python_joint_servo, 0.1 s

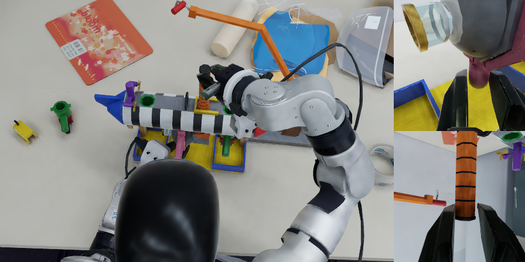R joints -99 -57 23 3 -49 -74 50, 335 -33 333, 69 55 -47, -62 78 0, 19. L joints -18 12 -11 -4 -6 11 -21, 343 14 61, 78 -61 -11, -62 -79 -2, 18. Camera -101 -28 893, 50 1 -87, 3 -100 0
right.servo_j([-1.731, -0.991, 0.393, 0.060, -0.851, -1.293, 0.872])
right.gripper.move(0.019)
left.servo_j([-0.322, 0.201, -0.194, -0.063, -0.107, 0.185, -0.375])
left.gripper.move(0.018)

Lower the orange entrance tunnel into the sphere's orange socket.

right.servo_j([-1.700, -0.993, 0.397, 0.026, -0.885, -1.277, 0.842])
right.gripper.move(0.012)
left.gripper.move(0.015)
